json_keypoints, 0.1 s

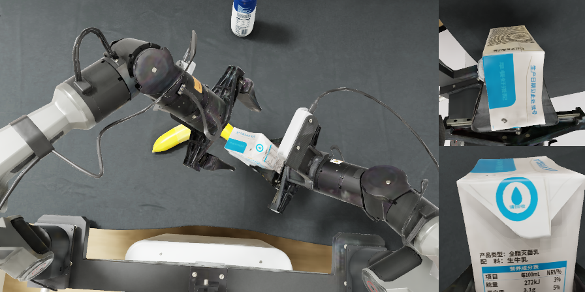R 184 -82 155, 29 71 -64, 93 -38 0, 41. L 203 -36 232, -18 -59 -78, 94 -35 4, 99. Camera 69 -13 851, 18 1 -98, 7 -100 0
{"right": {"points": [149.4, -167.7, 231.9, 156.2, -70.6, 155.5, 212.4, -93.5, 155.5]}, "left": {"points": [224.9, 35.6, 325.5, 258.4, -56.3, 234.1, 147.1, -15.1, 229.0]}}

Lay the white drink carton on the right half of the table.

{"right": {"points": [169.4, -180.2, 241.7, 174.4, -93.2, 154.7, 225.6, -113.6, 154.7]}, "left": {"points": [222.4, 65.2, 346.7, 260.7, -27.7, 257.9, 152.6, 20.9, 241.2]}}
